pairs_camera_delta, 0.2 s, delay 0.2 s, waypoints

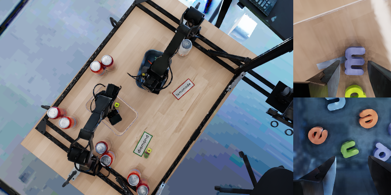R 59 -103 1174, 0 11 99, 27 -96 10, 34. L -205 65 1190, -9 17 98, -52 -85 9, 30. Camera 1218, 1 -11 -99

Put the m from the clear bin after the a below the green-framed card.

R: position x=-2 y=+3 z=+1 rotation rx=-0.6 ry=-0.3 rz=+0.5 grip=-1 | L: position x=+0 y=+1 z=+7 rotation rx=-0.2 ry=+0.3 rz=-0.2 grip=+1
